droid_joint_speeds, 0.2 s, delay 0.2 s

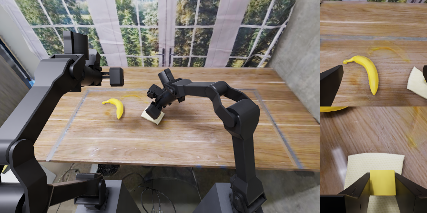R joints 32 119 85 -21 -20 -26, 406 76 59, 27 57 -77, 90 -43 -1, 19. L joints 0 69 73 -45 0 -1, 345 248 276, 76 -1 -65, 1 -100 2, 86. Camera -123 15 626, 68 3 -73, 3 -100 -2

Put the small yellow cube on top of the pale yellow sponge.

[-0.02, 0.05, -0.03, 0.08, -0.01, -0.02, 1.00, 0.00, 0.00, 0.00, 0.00, 0.00, 0.00, 0.00]
